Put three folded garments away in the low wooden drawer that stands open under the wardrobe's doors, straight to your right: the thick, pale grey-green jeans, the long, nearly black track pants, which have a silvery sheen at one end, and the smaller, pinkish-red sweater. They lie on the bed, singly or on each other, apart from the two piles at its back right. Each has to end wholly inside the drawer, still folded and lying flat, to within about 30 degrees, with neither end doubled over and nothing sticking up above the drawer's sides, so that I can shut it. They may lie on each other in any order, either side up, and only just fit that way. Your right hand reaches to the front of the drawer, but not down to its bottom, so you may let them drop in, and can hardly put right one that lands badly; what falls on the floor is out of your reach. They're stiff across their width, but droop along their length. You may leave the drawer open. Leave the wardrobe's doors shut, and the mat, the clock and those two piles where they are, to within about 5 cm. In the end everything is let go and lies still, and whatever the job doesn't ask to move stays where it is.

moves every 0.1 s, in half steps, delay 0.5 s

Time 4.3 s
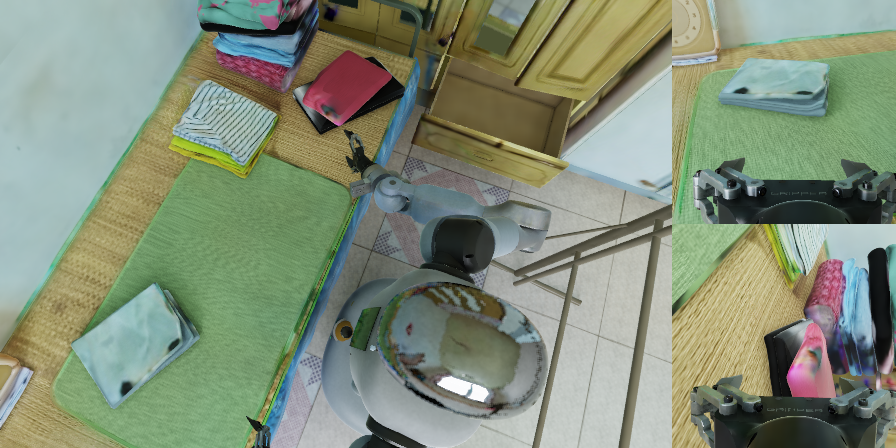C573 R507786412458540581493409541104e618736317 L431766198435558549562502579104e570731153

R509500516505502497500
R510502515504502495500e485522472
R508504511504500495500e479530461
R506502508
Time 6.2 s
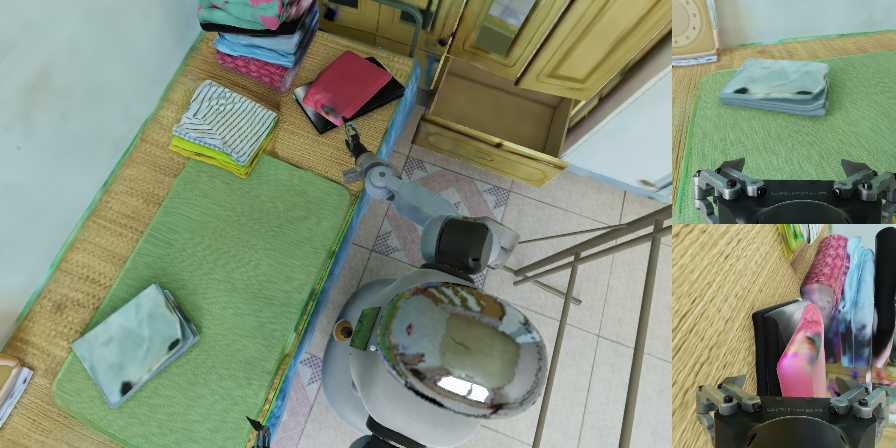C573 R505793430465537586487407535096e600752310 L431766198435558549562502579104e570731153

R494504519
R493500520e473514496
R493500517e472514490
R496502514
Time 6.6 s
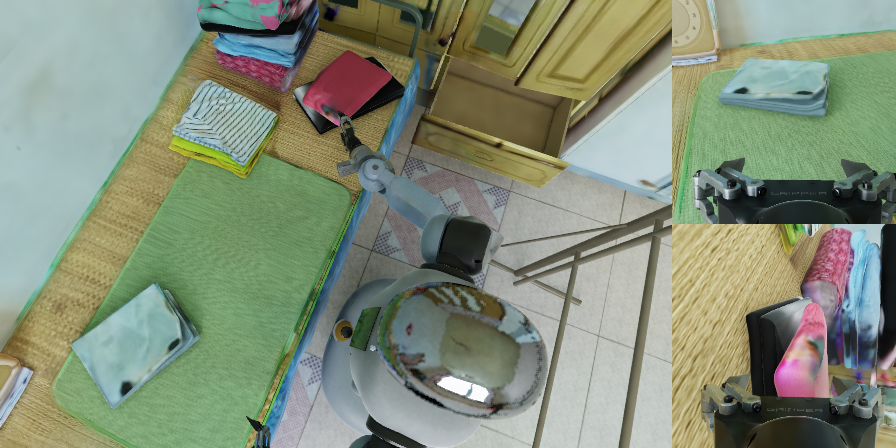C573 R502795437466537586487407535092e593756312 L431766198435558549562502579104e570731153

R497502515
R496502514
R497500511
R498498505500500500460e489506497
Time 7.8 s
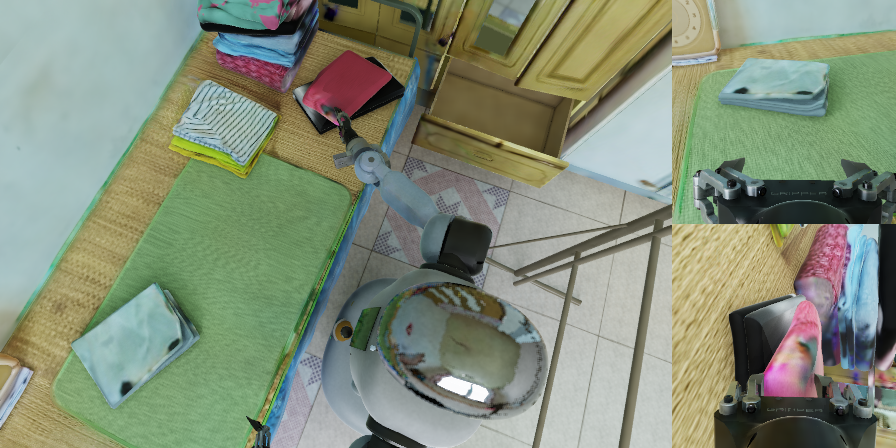C573 R499794443466536587488407534053e586759312 L431766198435558549562502579104e570731153

R504506498
R504506498
R502506499
R502506499
R502506499
R502506499
R502506499
R504506498
R502506499
R502506499
R502506499
R491502471500498500490
R479500443501496502490
R473500442
R468496440501492502490
R464490433503492501490
R468488445501494502490
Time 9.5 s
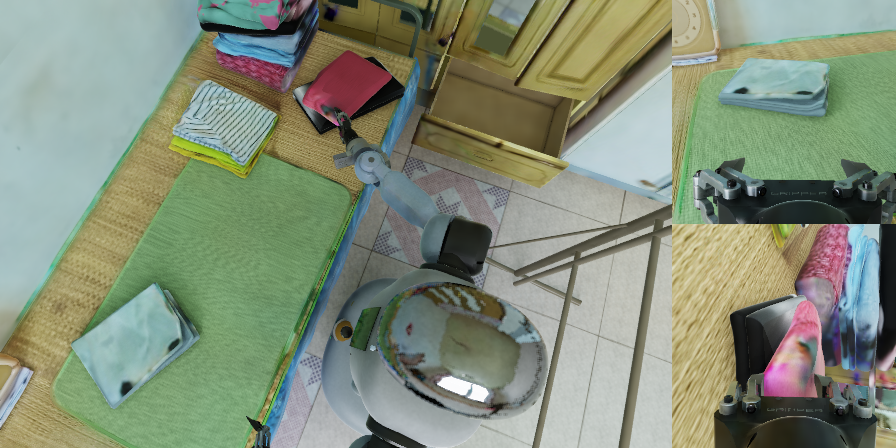C573 R500794442466536587487407533053e586759311 L431766198435558549562502579104e570731153

R464486445502492504490
R463482440504492503490
R464482446505492504490
R464480449505490504490
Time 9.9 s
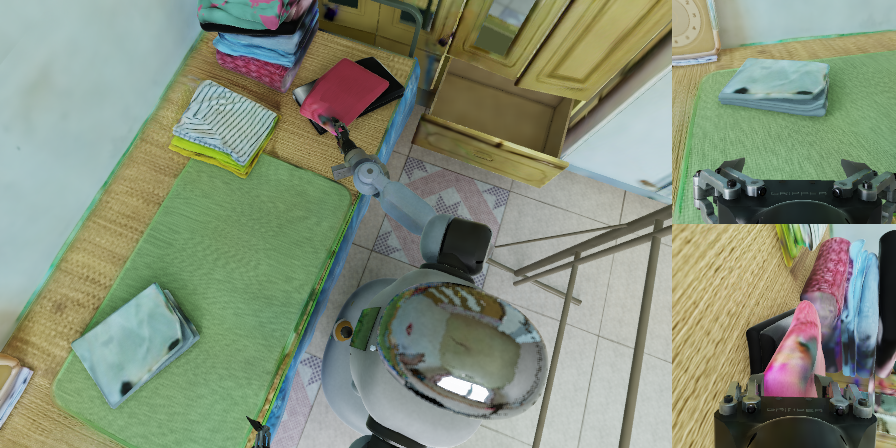C573 R496795430464536586486407533053e588759305 L431766198435558549562502579104e570731153

R461478444505488504490
R457478446505486504490
R454476448506484503490e520490503
R453478446506482503490e524488510
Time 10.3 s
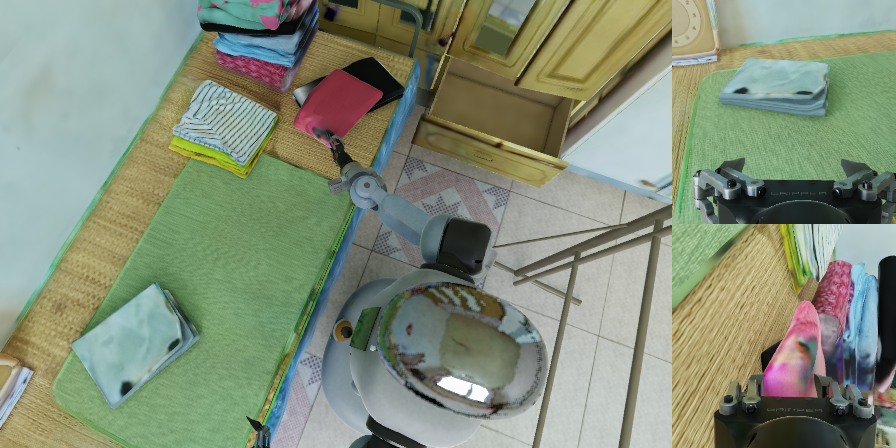C573 R491796419460536584485407533053e590759300 L431766198435558549562502579104e570731153

R446480438505480504490
R461478462505486504490
R461476462505486504490
R455476454505484504490
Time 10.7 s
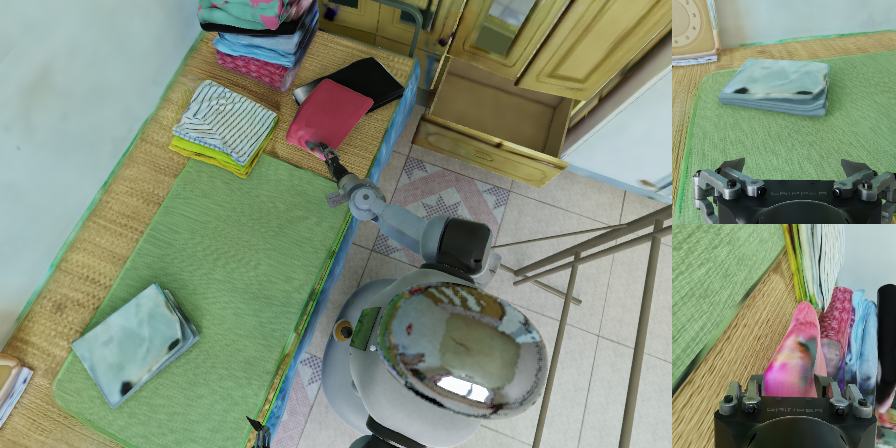C573 R486797409453536581482407531052e593758297 L431766198435558549562502579104e570731153

R445480439505480504490e515490519
R460474463505486504490e512492523
R462474463505486504460
R455476454506482506460
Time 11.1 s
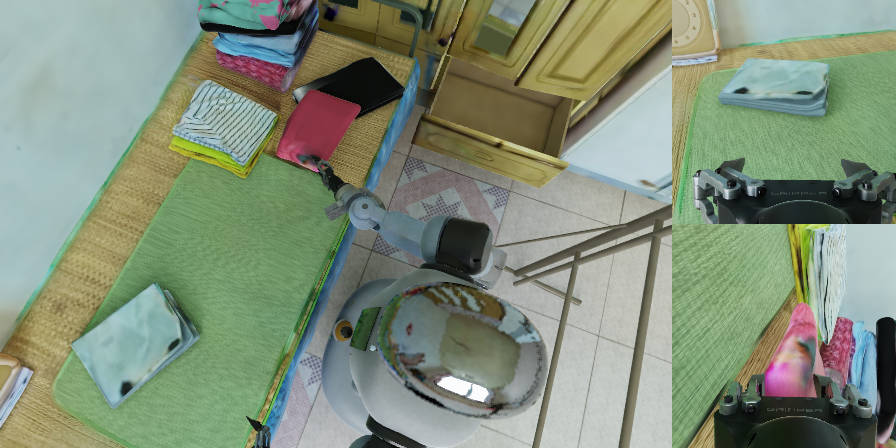C573 R479798399445536575479407530050e597756298 L431766198435558549562502579104e570731153

R444480437506478506460
R460482460505486504490
R460482460504486503490e503496523
R452482449504482503490e503496530
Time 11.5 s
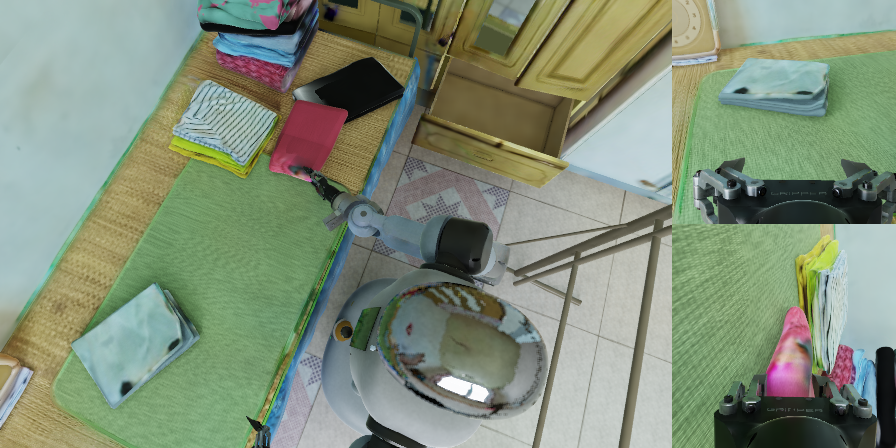C573 R472799389438536569476407528047e599755299 L431766198435558549562502579104e570731153

R444484433503478505490
R458484455501484506490
R458486456502484504490
R453488446502482504490
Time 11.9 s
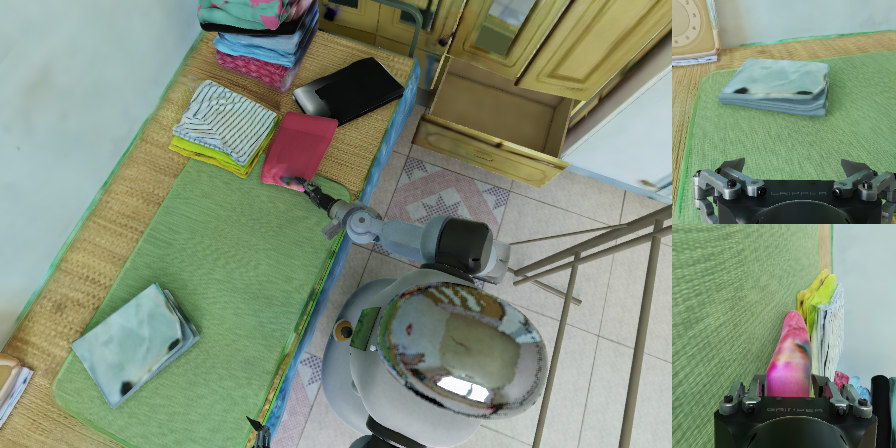C573 R466799380430535563474406523047e600754301 L431766198435558549562502579104e570731153

R442490426500476504490
R456488447500482504490e494500526
R460486455502486504490e491500530
R454486448502482504490
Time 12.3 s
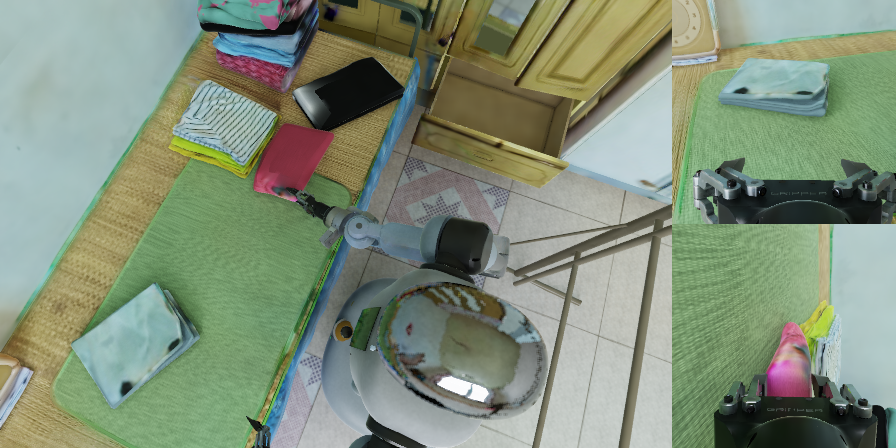C573 R459799371424534555473406520047e600754304 L431766198435558549562502579104e570731153

R445486432502478504490
R460486455502484504490
R466486453503484505490
R464486442503480505490
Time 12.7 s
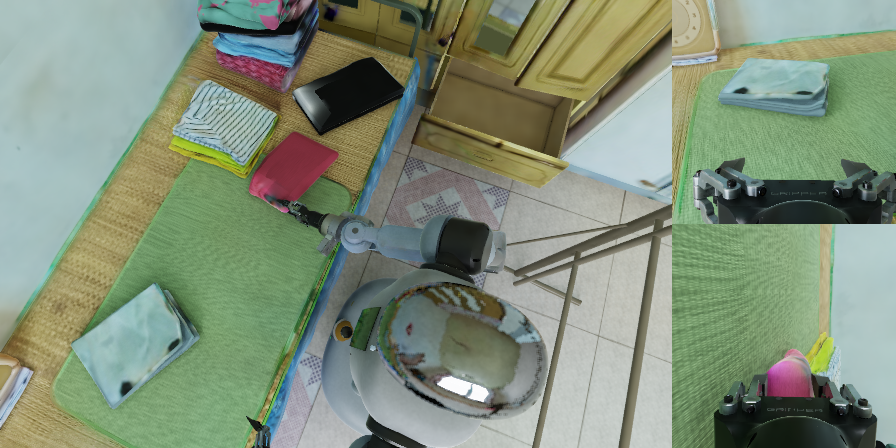C573 R451800361418534546471406518047e598754307 L431766198435558549562502579104e570731153

R459486424501474506490
R470482453501482506490
R496482454503484505490
R512482442504478507490
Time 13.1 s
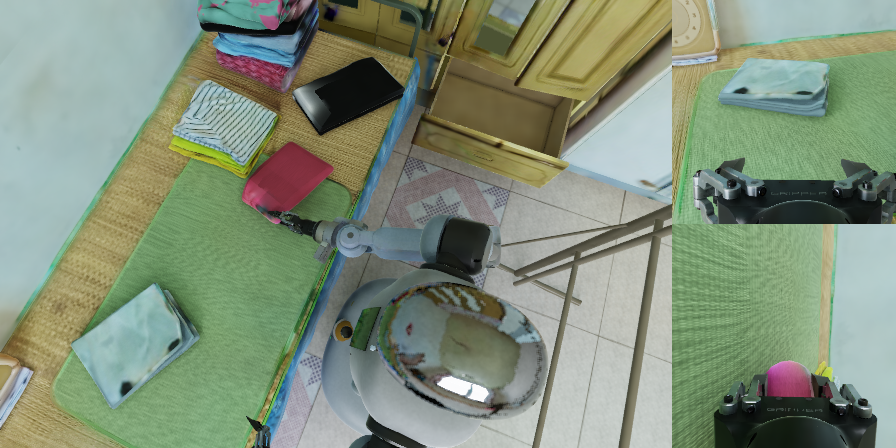C573 R445801351413534537469406514047e596755310 L431766198435558549562502579104e570731153

R519484426502474508490
R537484446502480508490
R554482464500486509490
R561482474500488509490
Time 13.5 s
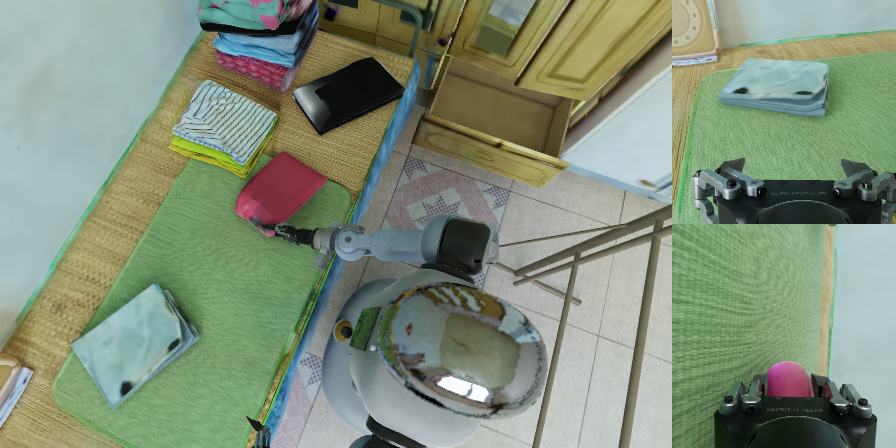C573 R441801340409533525468406510047e597753313 L431766198435558549562502579104e570731153

R536482487502492508490
R539482493504494507490
R554480494502494508490
R566482492502494508490
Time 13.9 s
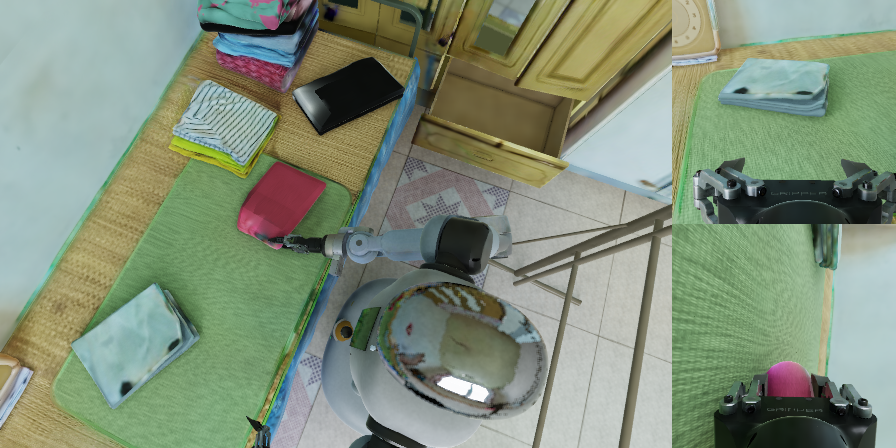C573 R450802328406531512470405506047e605748315 L431766198435558549562502579104e570731153

R538480495501496506490
R538480495501496506490e525464516
R552478495502494508490e530456518
R564484493502492508490
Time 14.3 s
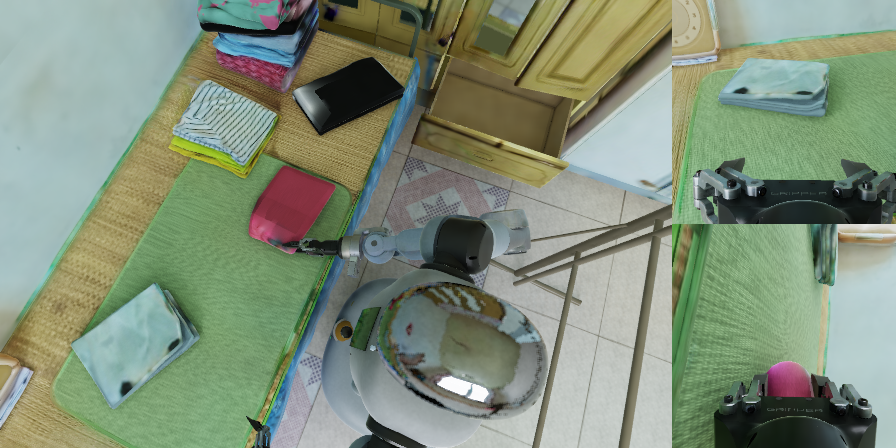C573 R461803325404528507472404504047e613740317 L431766198435558549562502579104e570731153

R538484495501494506490
R539484497503496505490
R549478494503494510490
R563484491502492508490
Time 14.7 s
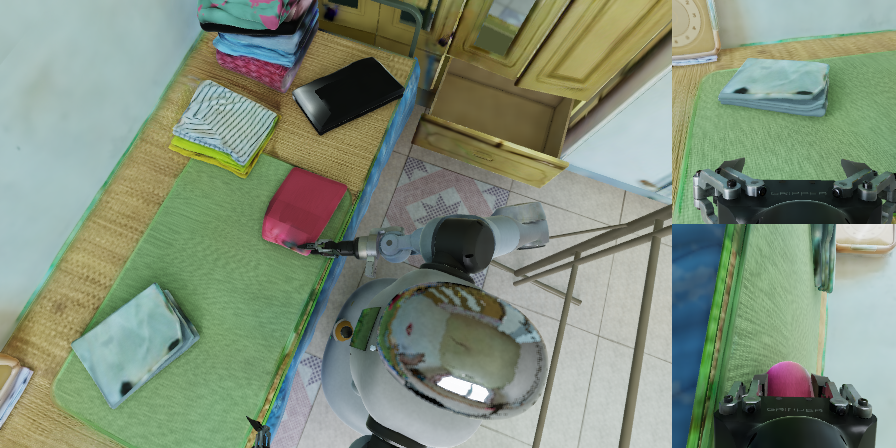C573 R473803324404527504474404503047e620732318 L431766198435558549562502579104e570731153

R538486495501496506490
R538488495502496508490
R551484493501494511490
R549492494501496506490
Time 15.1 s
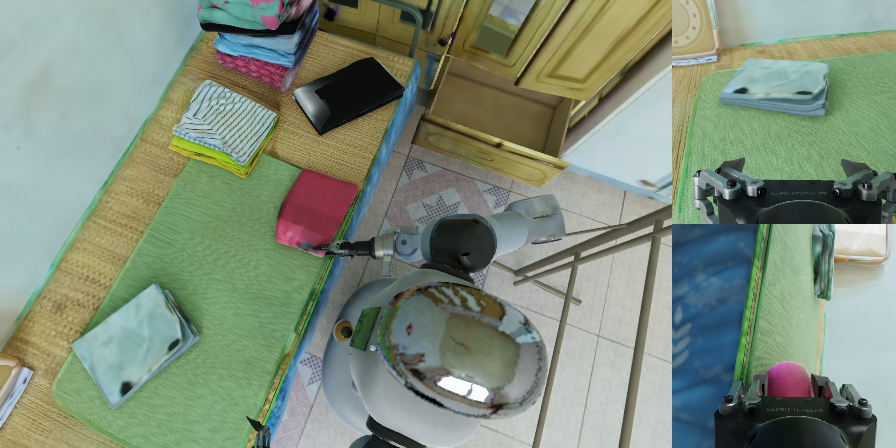C573 R484803322403524501476403502047e625724320 L431766198435558549562502579104e570731153

R539492497502498508490
R533490498502498512490
R532496496501498511490
R516492496500498509490
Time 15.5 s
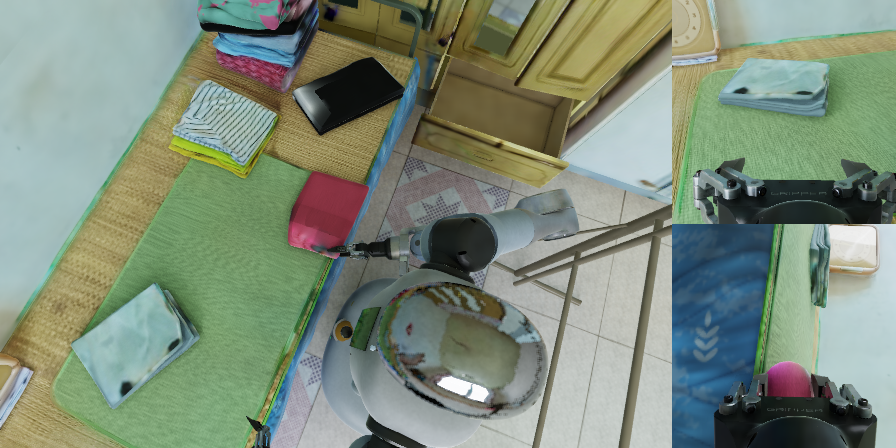C573 R496803321402521497479402501047e628718320 L431766198435558549562502579104e570731153

R509490495500498509490
R510488497501498511490
R510490497500498509490
R505490497500500509490
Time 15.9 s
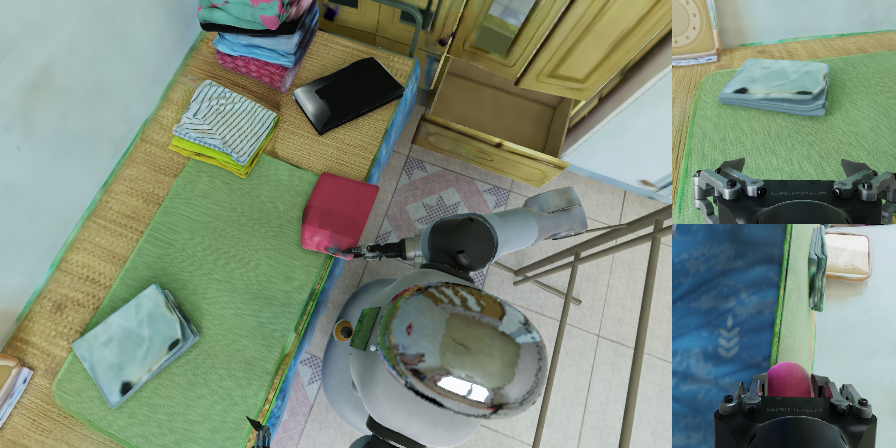C573 R505805320402518497482402500046e630715319 L431766198435558549562502579104e570731153

R503490496500500509490
R503492496500500509490
R504492498501498506490
R505494497501498506490
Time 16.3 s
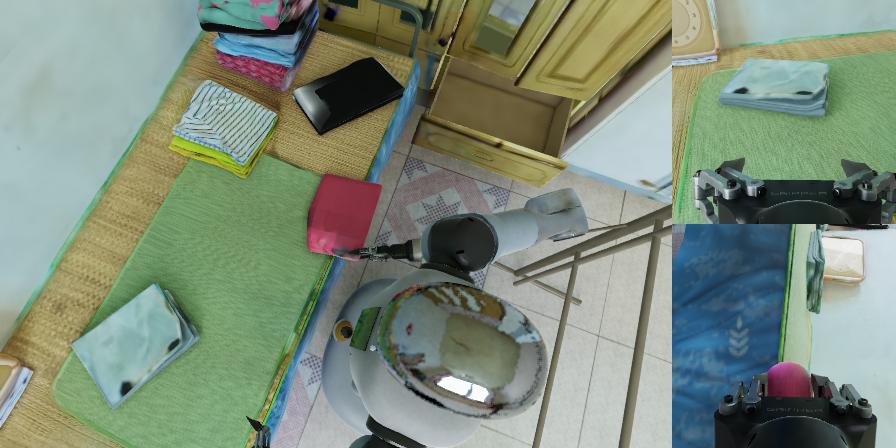C573 R510805320401515496485401500046e630716318 L431766198435558549562502579104e570731153

R501492497
R495492498
R492492498
R492492498
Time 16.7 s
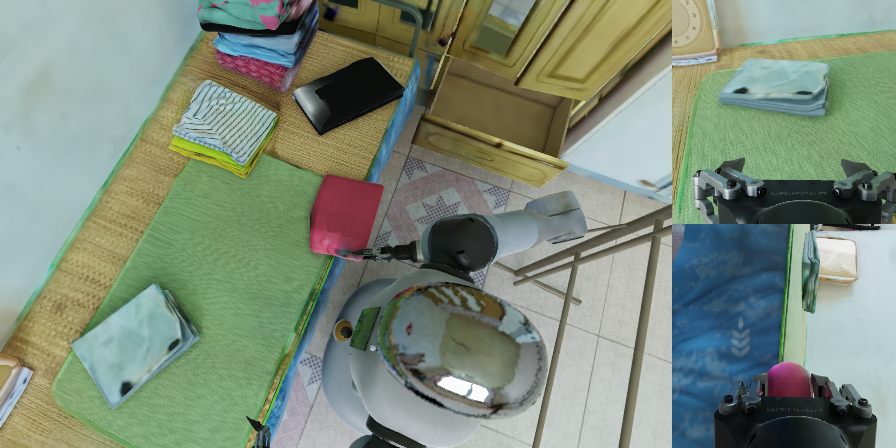C573 R512806320401512496488401500046e630717317 L431766198435558549562502579104e570731153

R492492498
R492490498
R493492499
R493492499
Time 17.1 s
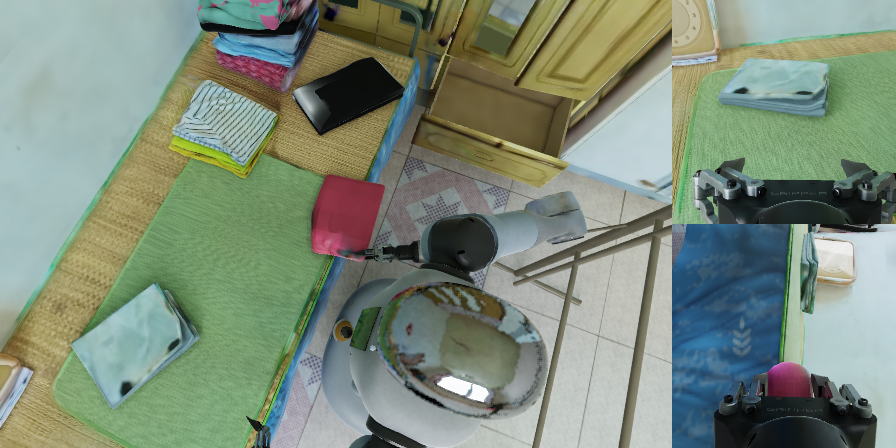C573 R513806319401511496489401500046e630717317 L431766198435558549562502579104e570731153

R495492498
R496492500
R496494500
R498496501
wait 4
R508498528499492503490
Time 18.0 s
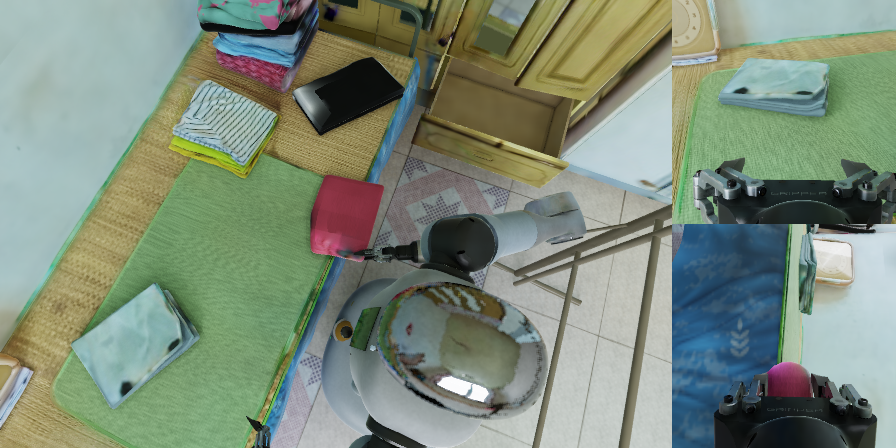C573 R512805319401510496490401500046e630717319 L431766198435558549562502579104e570731153

R517496552499484503490
R514502551503490501490
R513504545503492501490
R516504539500490500490
R517504548502490499490
R510502531
R507504526502496499490
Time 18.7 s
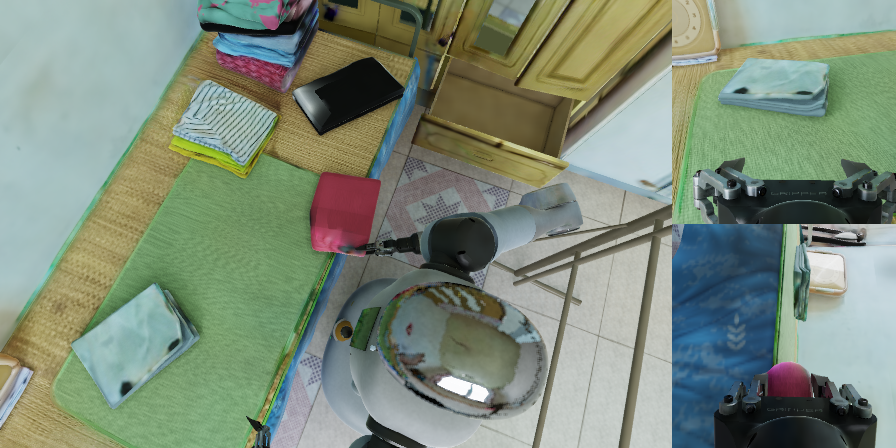C573 R514804326401508488492400499046e628716324 L431766198435558549562502579104e570731153

R509502525500496500490
R508502528501496502490
R508502523501496502490
R507504521
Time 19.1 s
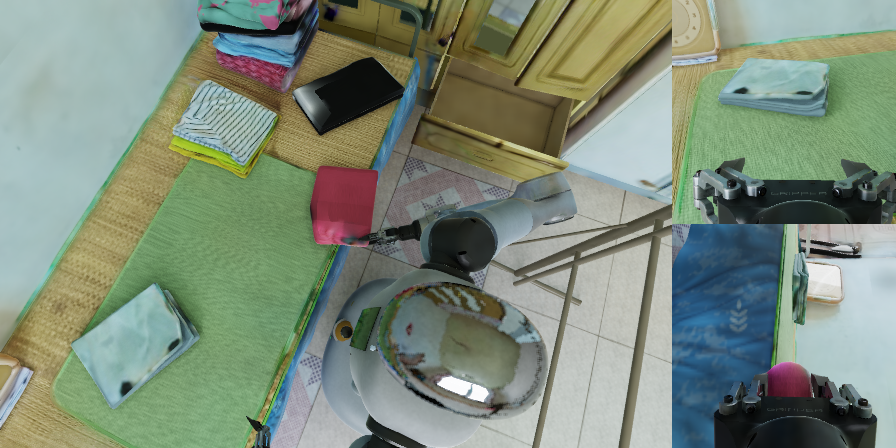C573 R516804332402507482492400499046e626716330 L431766198435558549562502579104e570731153

R506504520502496499490
R506502520
R506502520500496500490
R504502512
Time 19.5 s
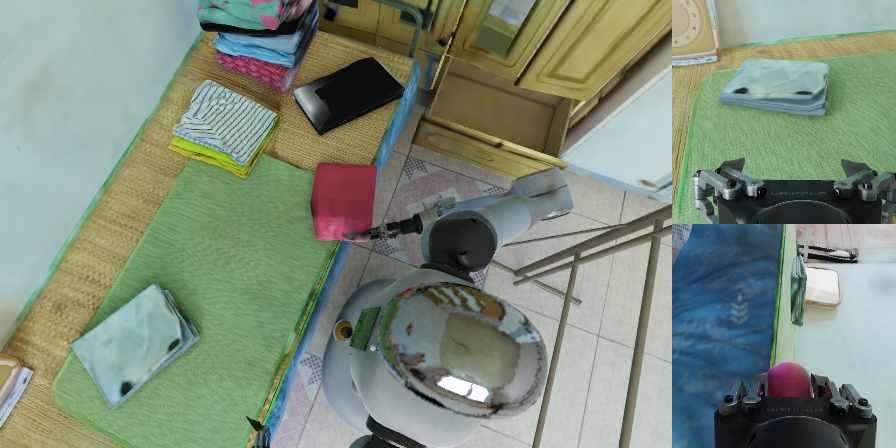C573 R517804335403506478494400500046e624716333 L431766198435558549562502579104e570731153

R502504508
R502502504
R502502504
R502502504
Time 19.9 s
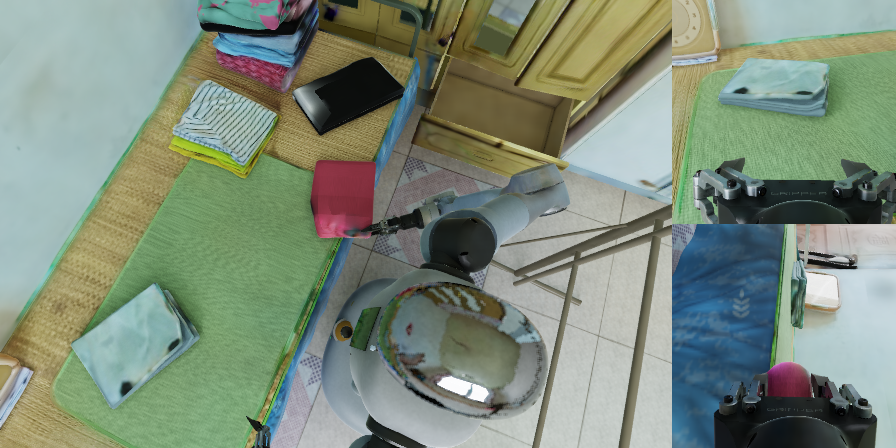C573 R518804338403506475494400500046e623716335 L431766198435558549562502579104e570731153

R502502504
R502502504
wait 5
R504502498
R509506495
R512508493
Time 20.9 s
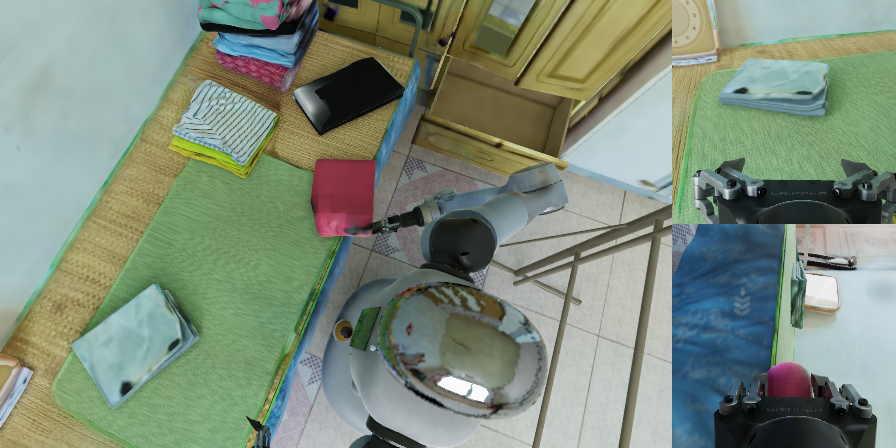C573 R519804339403506475494400499046e622716336 L431766198435558549562502579104e570731153

R514508492
R508506494500500500537
R504504495500500500537
R502504495499500498533
R502506495501500497514
R503504496
R503504496
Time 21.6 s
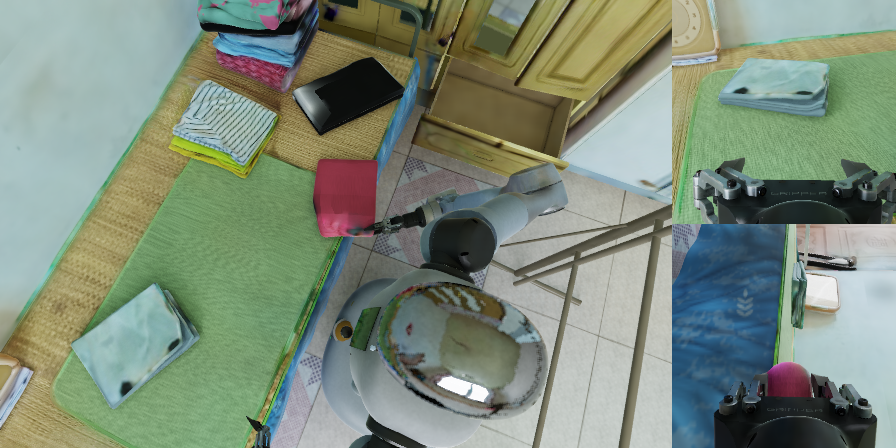C573 R521805339403506475494400499049e622716335 L431766198435558549562502579104e570731153

R503504496
R501502497
hold
hold
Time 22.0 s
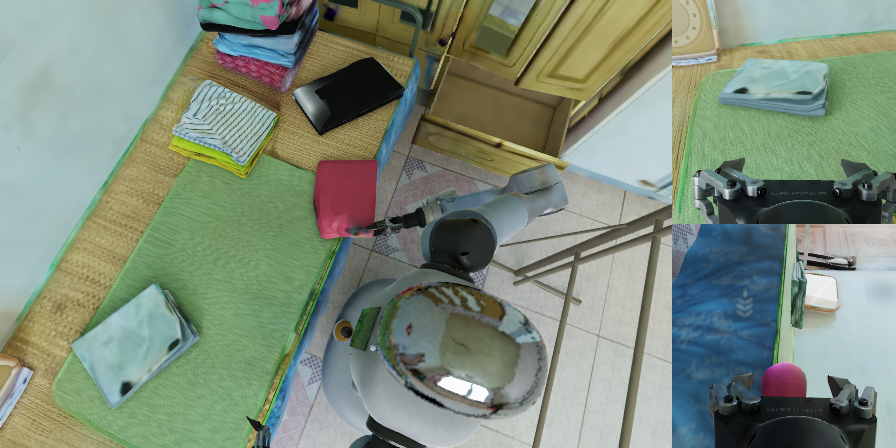C573 R520805338403506475494400499082e622716335 L431766198435558549562502579104e570731153

hold
hold
R529492507500510496500
R557486513501522488500
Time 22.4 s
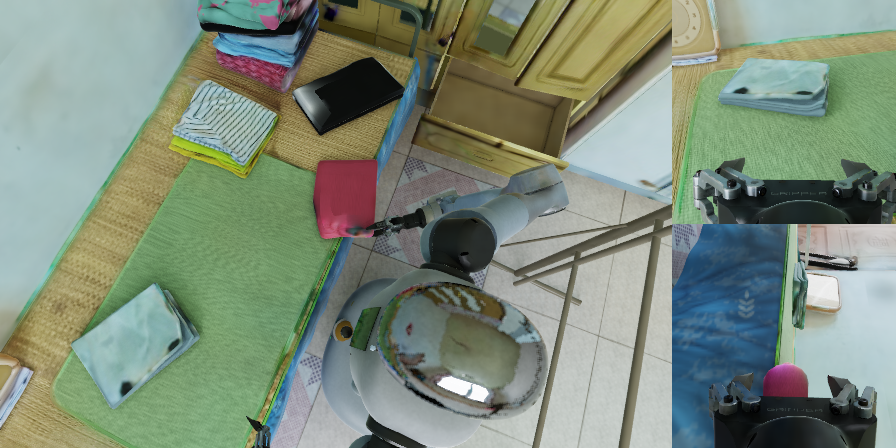C573 R521805338403506475494400499082e624714334 L431766198435558549562502579104e570731153

R563488507500522487500
R548470522500524487500
R538456545499530485500
R532446551497532481496
R525440555496532480500
R520438558497532481494
R520442558497532481500
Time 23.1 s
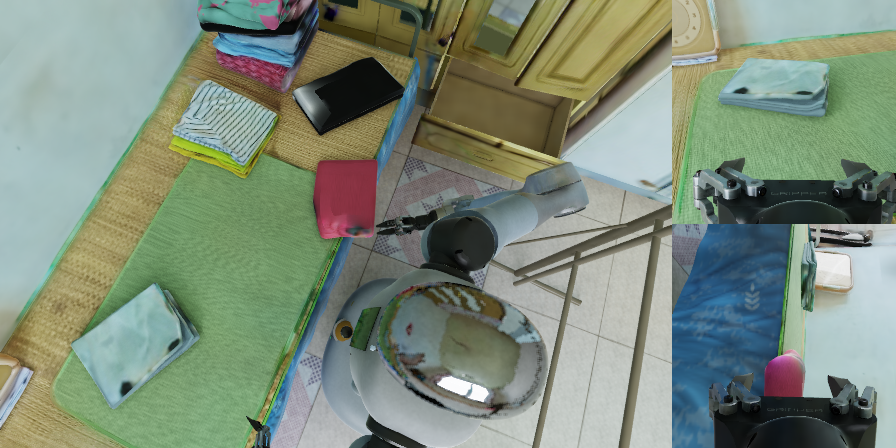C573 R532802342402515492485401500082e630703331 L431766198435558549562502579104e570731153

R516452559496530484495
R510460561495526487500
R504470550494520489500
R501480552494518489500e510480468
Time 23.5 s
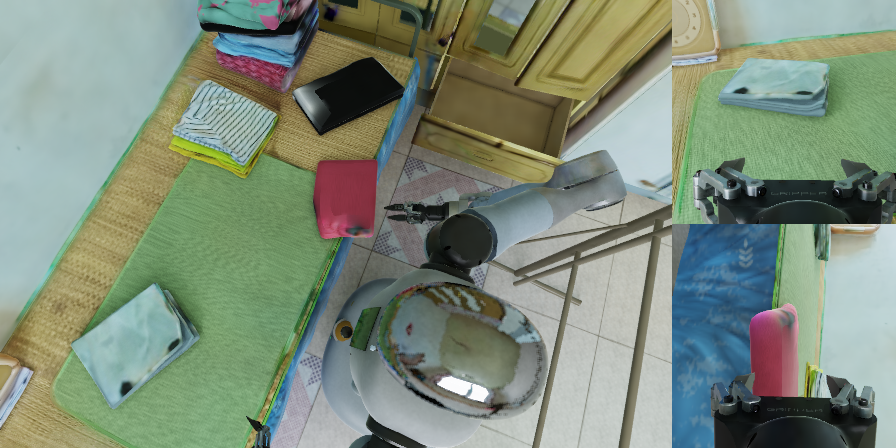C573 R539792355406530515471405507078e635684327 L431766198435558549562502579104e570731153

R500488564494520489500e511494462
R497484574495522491500
R491490573494518492500
R492498570494516492500e504520491
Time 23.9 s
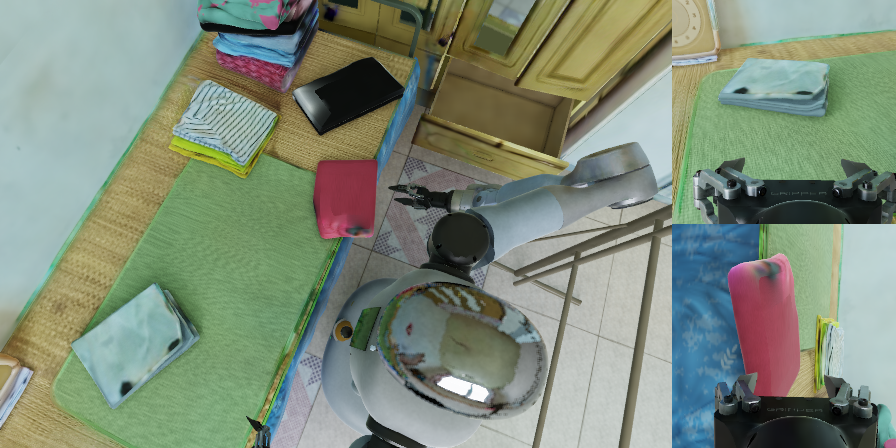C573 R542785367414541531463409517074e637671322 L431766198435558549562502579104e570731153

R491504573494516492495e506534490
R490498553496512497500
R490498553496510497495
R494508565494514494500
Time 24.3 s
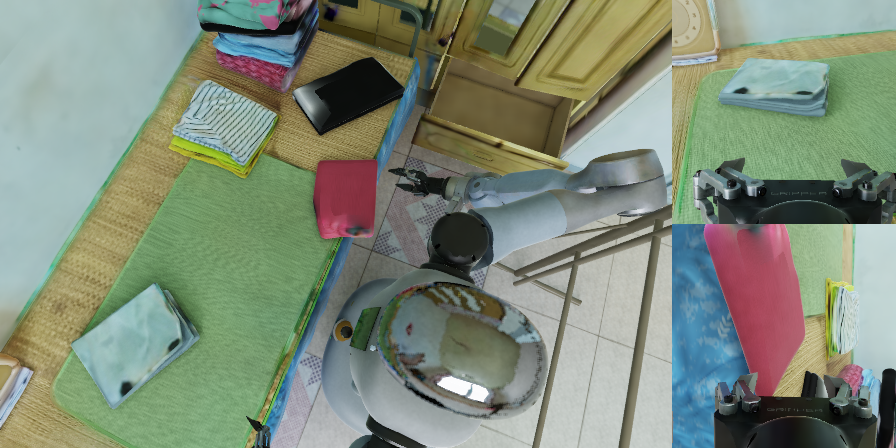C573 R543783381424550541459413528074e638670318 L431766198435558549562502579104e570731153

R490504578494516492500e495532521
R492502552495510496500e498528508
R491498555498512496500
R496508565494516492500
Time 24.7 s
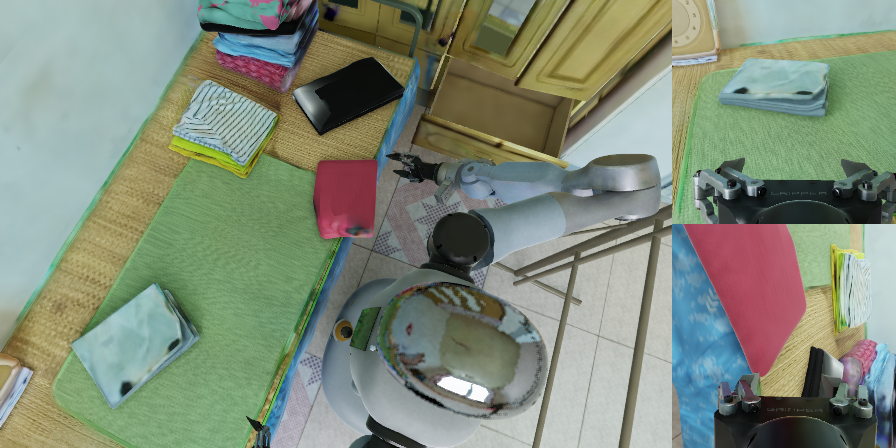C573 R542785392430555546457417536069e638674319 L431766198435558549562502579104e570731153

R489502576494516494500
R493500554495510496500
R494504553495510496500
R495508566494516494500
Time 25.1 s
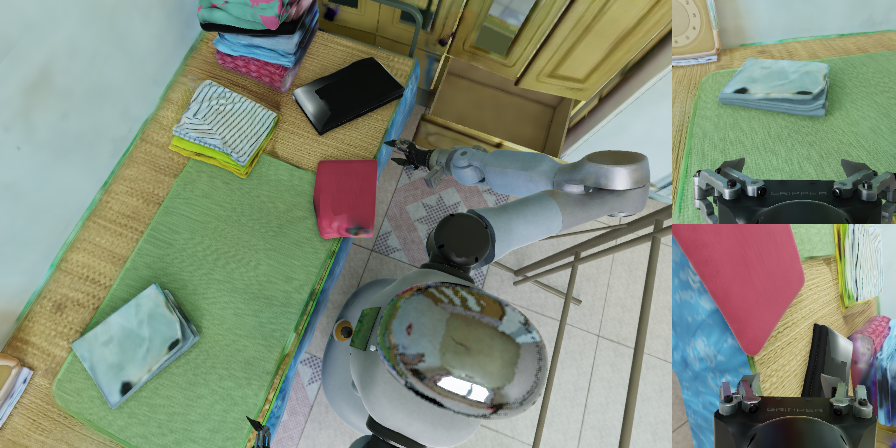C573 R542786404439561550457421544068e637678323 L431766198435558549562502579104e570731153

R490504578494516492500
R491500555495510496500
R494500557497512495495
R498510564494516492495
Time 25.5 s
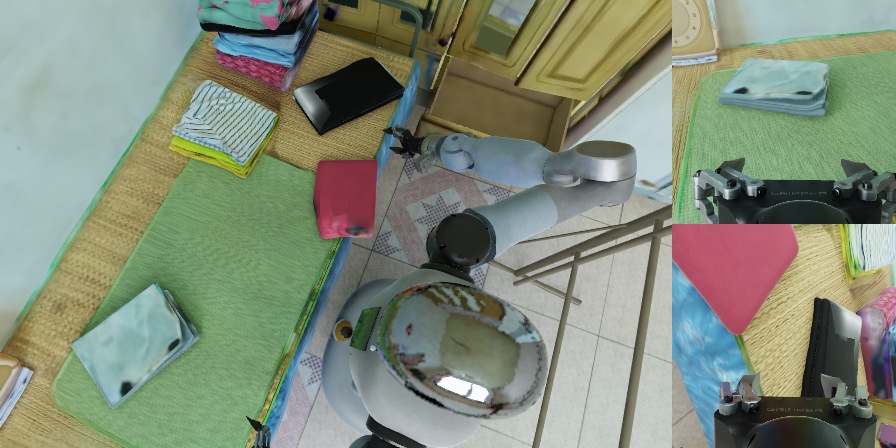C573 R541788416446566552458425551068e634681330 L431766198435558549562502579104e570731153

R488502575494514494500
R494502556495512496500
R498502547495510496500
R498504542495510496500
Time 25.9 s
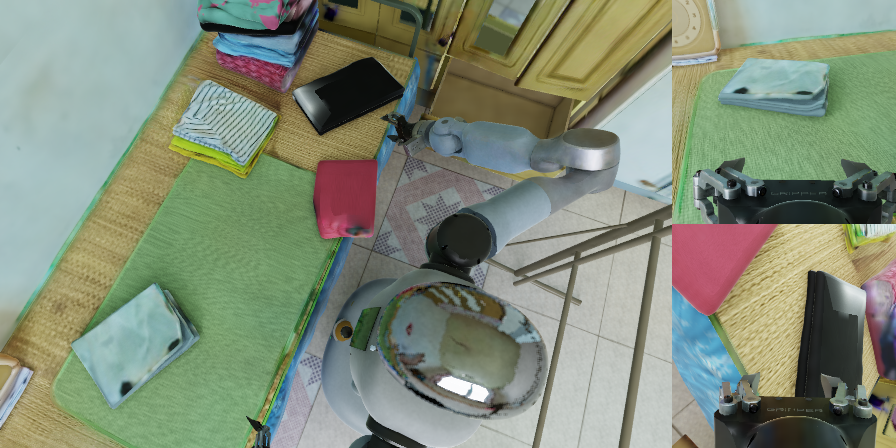C573 R541789428456571555460430559067e629684339 L431766198435558549562502579104e570731153

R496500543498508496500
R497500533498506496500
R500504525498506496500
R497502520
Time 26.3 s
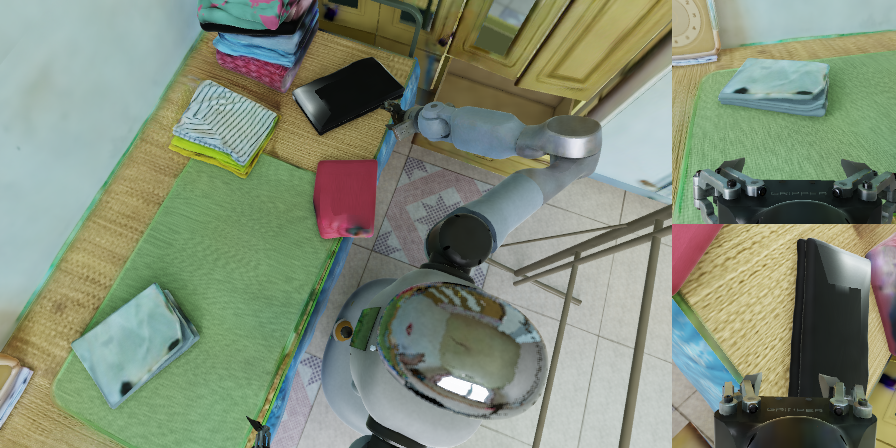C573 R540790439463575555462434565064e624685347 L431766198435558549562502579104e570731153

R498504517497504499500e490510510
R500504516
R496502518499504498500
R497502515
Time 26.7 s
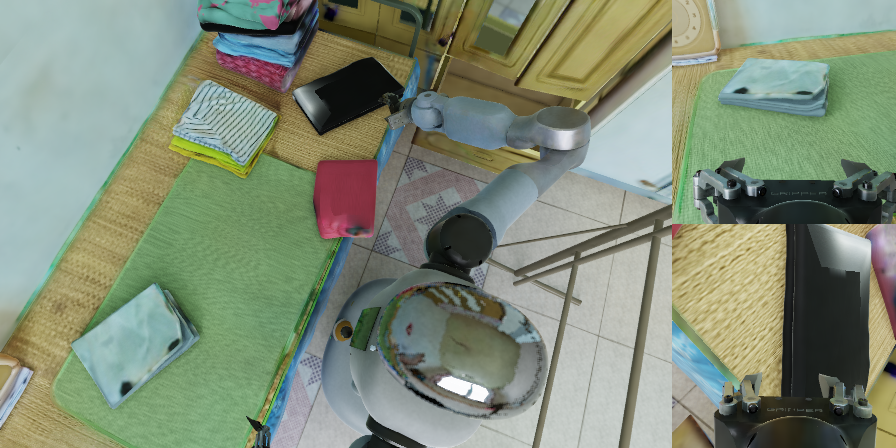C573 R539790446468577555464436568064e620686352 L431766198435558549562502579104e570731153

R496502509499502498500
R500502504
hold
hold
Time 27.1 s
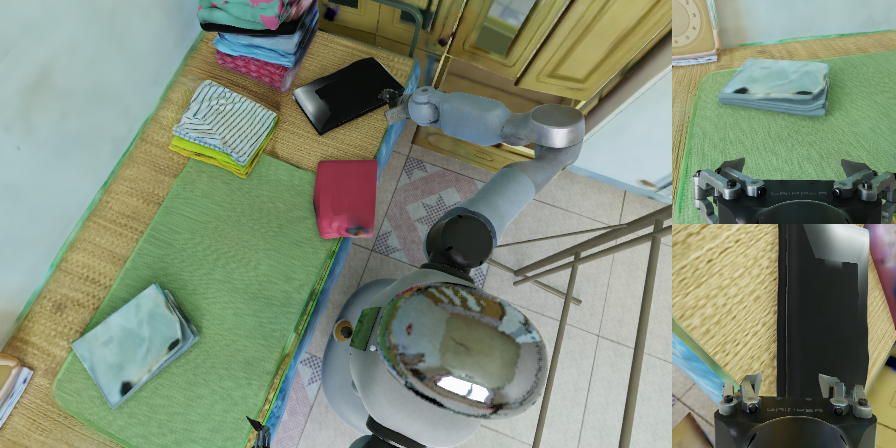C573 R539790449470578555465437570064e618687354 L431766198435558549562502579104e570731153

hold
hold
hold
hold
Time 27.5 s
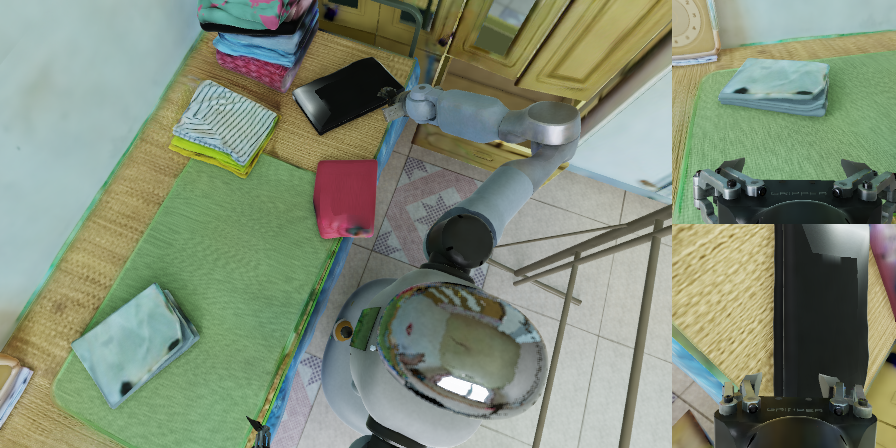C573 R539791450472578555465438570064e616687356 L431766198435558549562502579104e570731153

hold
R490518510
R482534521
R483536527500500500495
R491530525500502500495
R493522522
R495512512
R497510511
R494512510
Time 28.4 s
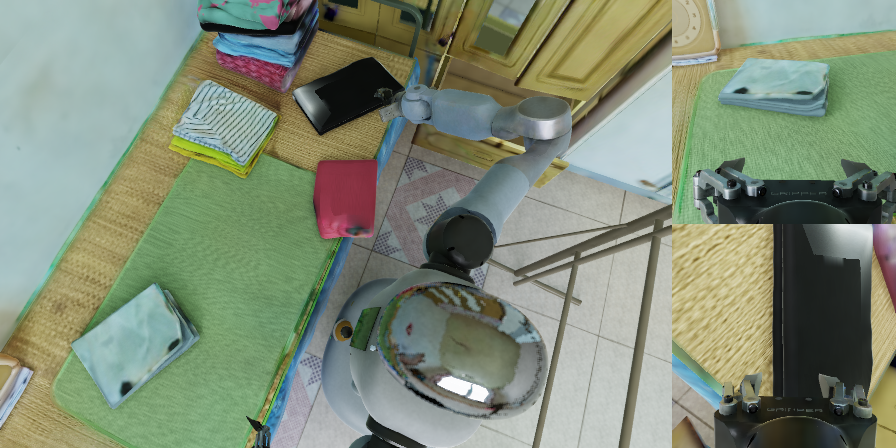C573 R536796453471578555465438570062e612687360 L431766198435558549562502579104e570731153

R492512511
R494510510
R497510511
R497510511
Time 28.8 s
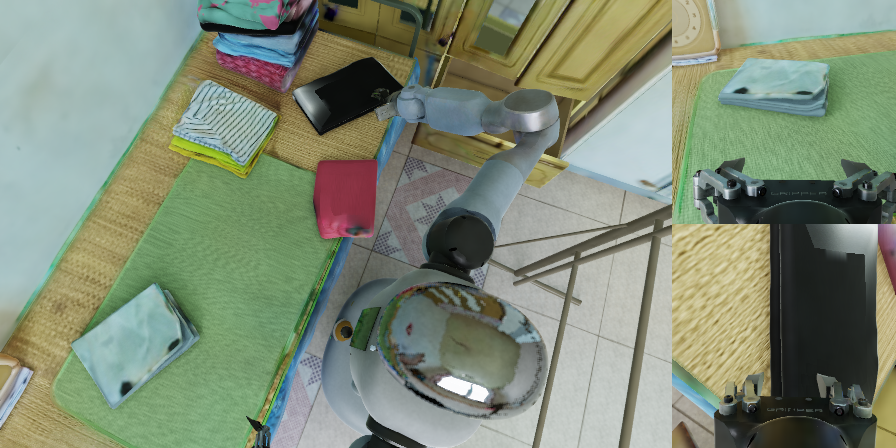C573 R534799456472579555466438571059e606686364 L431766198435558549562502579104e570731153

R498508508
R498504505502500499460
R499500503500500500460
R501504497500500500460
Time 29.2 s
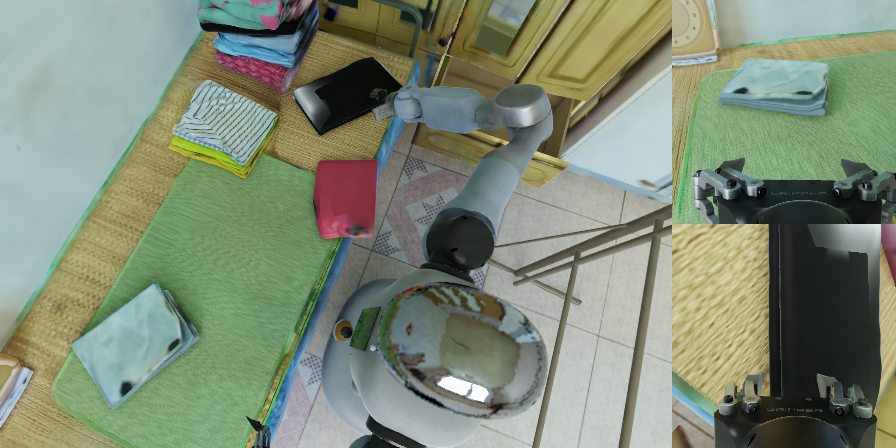C573 R533802458471579555466438571059e603685367 L431766198435558549562502579104e570731153

R505510488497498499468
R507512487497498499470
R508512489497500499470
R508512489497500499470
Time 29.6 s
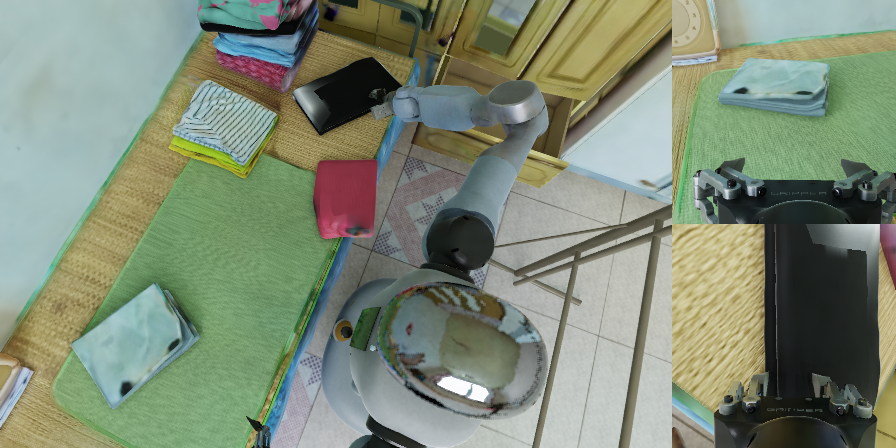C573 R531801460471577557466437570033e600685368 L431766198435558549562502579104e570731153

R508512489
R508512489
R508512489
R508510489
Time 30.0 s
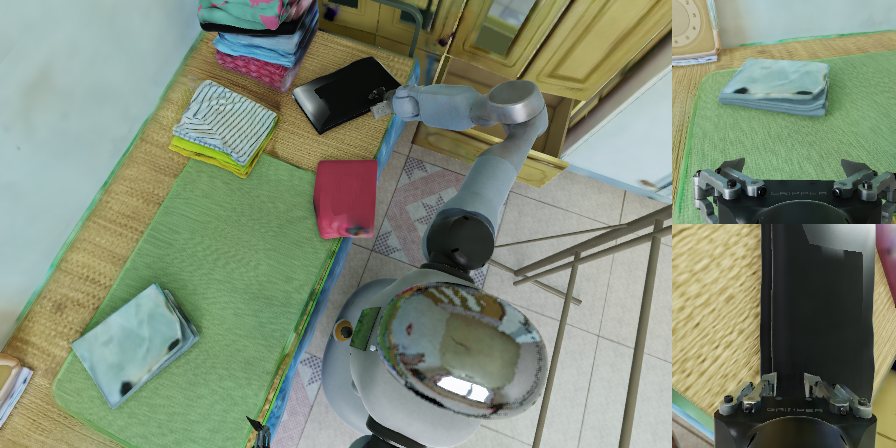C573 R531801460471577557466436569030e600685368 L431766198435558549562502579104e570731153

R508510489
R508512489
R508512489
R508512489
R508512489
R508512489
R508512489
R508512489
R508512489
R511510462496506497490
R516510437497512499490
R517514418497514499477
R518520411496514500490
R514518408496512500491
R515518410496512500491
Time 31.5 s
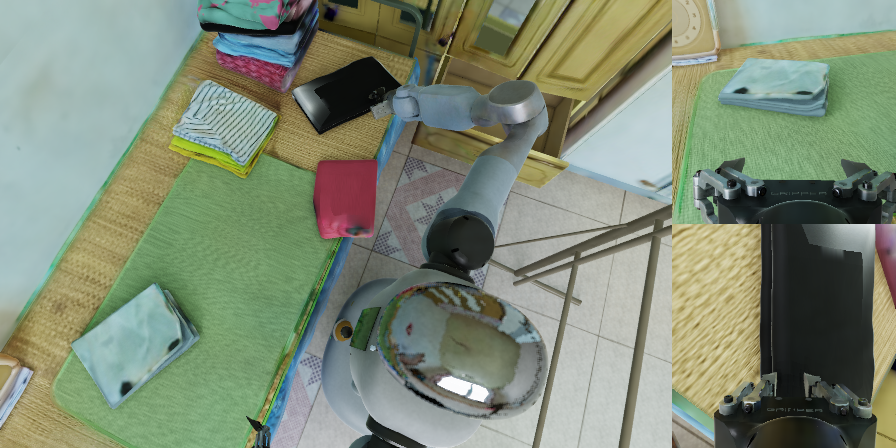C573 R532801459472577558467436569023e602685367 L431766198435558549562502579104e570731153

R509518436495508498491
R510516442493506499491
R514516441496508500491
R514516438496508500491e510496490
